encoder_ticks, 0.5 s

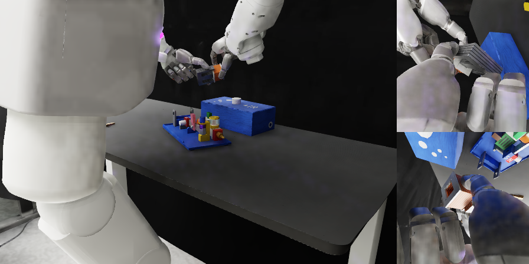R joints 113 -32 -50 95 -111 -32 -12, 491 -24 206, 38 33 -87, -56 -66 -50, 35, tips -43 -78 196, -41 -122 197, -19 -80 97, 0 -82 92, 20 -87 81. L joints 88 -46 -18 103 -6 -25 -18, 452 10 196, 6 -95 -32, 51 30 -81, 59, tips -50 68 199, -49 137 200, -17 78 100, 1 80 93, 21 82 84. Camera -416 -699 347, 73 62 -30, 65 -76 0
3338,1682,1474,3127,788,1679,1917,35,-43,-78,196,-41,-122,197,-19,-80,97,0,-82,92,20,-87,81,3051,1520,1840,3216,1981,1766,1838,59,-50,68,199,-49,137,200,-17,78,100,1,80,93,21,82,84

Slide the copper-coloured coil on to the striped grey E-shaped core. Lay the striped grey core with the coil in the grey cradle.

3337,1686,1473,3145,776,1685,1893,0,-43,-78,196,-41,-122,197,-19,-80,96,0,-82,92,20,-88,81,3051,1520,1840,3217,1981,1767,1838,16,-50,68,199,-49,137,200,-17,78,100,1,80,93,21,82,84
